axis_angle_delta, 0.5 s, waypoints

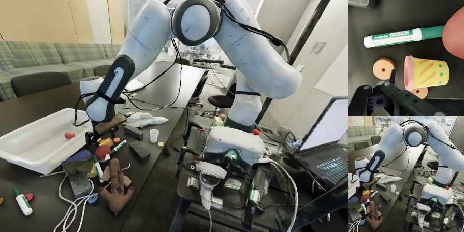R 616 171 41, -1 0 -100, 30 95 -1, 84. Camera 193 562 563, 17 -84 -52, -95 -28 15

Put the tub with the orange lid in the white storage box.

position: 0.4 0.1 -1.8; rotation: 0.08 -0.13 -0.99 0.7
